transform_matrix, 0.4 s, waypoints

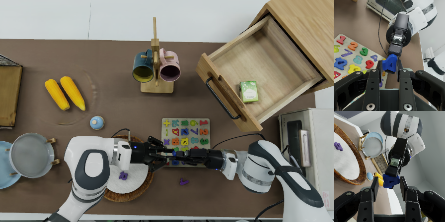R 415 -57 162, 10 99 13, 40 -16 90, 41. L 419 -31 167, -8 -91 -40, -84 -16 52, 26. Camera 481 -15 859, 15 0 -99, 1 -100 0
right matrix: -0.910 0.402 0.104 0.415 0.043 -0.157 0.987 -0.057 0.413 0.902 0.125 0.162; gripper: 0.041
left matrix: 0.536 -0.840 -0.078 0.419 -0.378 -0.156 -0.913 -0.031 0.755 0.519 -0.401 0.167; gripper: 0.026

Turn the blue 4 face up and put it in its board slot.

right matrix: -0.909 0.402 0.107 0.416 0.046 -0.159 0.986 -0.055 0.414 0.902 0.126 0.165
left matrix: 0.535 -0.841 -0.084 0.417 -0.380 -0.151 -0.913 -0.033 0.755 0.520 -0.400 0.168; gripper: 0.000
